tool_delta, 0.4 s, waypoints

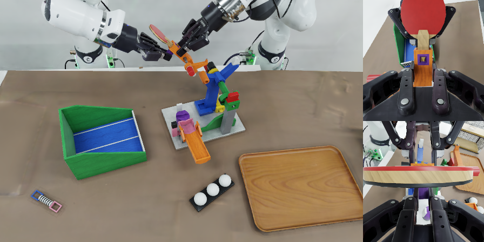R -32 600 672, 84 53 9, 23 -20 -95, 16. L 9 588 686, -71 64 -30, -21 22 95, 31. Camera 896, 2 82 58, 100 -2 0

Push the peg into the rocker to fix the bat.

R527493502498501499484 L502503502499500500470
